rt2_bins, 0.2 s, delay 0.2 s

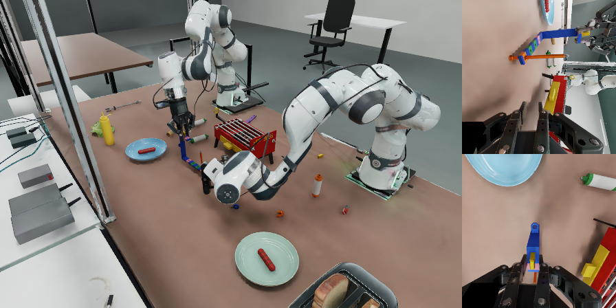R 576 -85 162, 0 25 -97, -100 -7 -1, 22. L 512 117 87, -55 -74 -38, -17 -34 92, 22. Camera 1126 908 806, -53 -65 -55, -78 63 0

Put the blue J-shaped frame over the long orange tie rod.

0 128 128 126 128 128 128 254 128 128 128 128 128 128 189
